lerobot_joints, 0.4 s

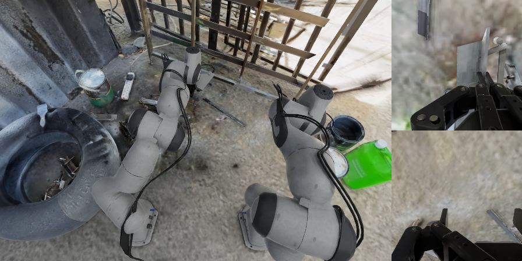R joints -29 -32 11 -151 11 127 -37, 383 -413 278, 13 2 -99, -17 99 0, 84. L joints -40 48 28 -73 -20 114 -71, 685 55 127, -4 6 -100, -86 51 6, 5. Camera -115 -15 1190, 46 3 -89, 3 -100 -2
{"right_j1.pos": -29.2, "right_j2.pos": -32.2, "right_j3.pos": 11.0, "right_j4.pos": -151.3, "right_j5.pos": 11.4, "right_j6.pos": 126.7, "right_j7.pos": -36.7, "right_grip.pos": 96, "left_j1.pos": -40.1, "left_j2.pos": 48.3, "left_j3.pos": 28.2, "left_j4.pos": -73.2, "left_j5.pos": -20.1, "left_j6.pos": 113.8, "left_j7.pos": -71.5, "left_grip.pos": 6}

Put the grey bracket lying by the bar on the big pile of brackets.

{"right_j1.pos": -29.2, "right_j2.pos": -32.2, "right_j3.pos": 11.0, "right_j4.pos": -151.3, "right_j5.pos": 11.4, "right_j6.pos": 126.7, "right_j7.pos": -36.7, "right_grip.pos": 96, "left_j1.pos": -39.0, "left_j2.pos": 32.3, "left_j3.pos": 34.1, "left_j4.pos": -92.9, "left_j5.pos": -16.2, "left_j6.pos": 107.9, "left_j7.pos": -71.0, "left_grip.pos": 0}
